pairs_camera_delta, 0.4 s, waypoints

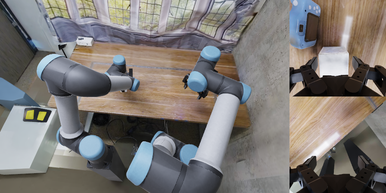R 263 -21 904, -2 53 85, 67 63 -38, 85. L -164 -75 1253, -2 53 85, 5 85 -53, 72. Camera 1067, 2 -53 -85

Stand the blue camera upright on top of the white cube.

R: position x=+0 y=+0 z=+0 | L: position x=+44 y=-75 z=-21 rotation rx=-10.0 ry=+3.4 rz=+6.4 grip=+1
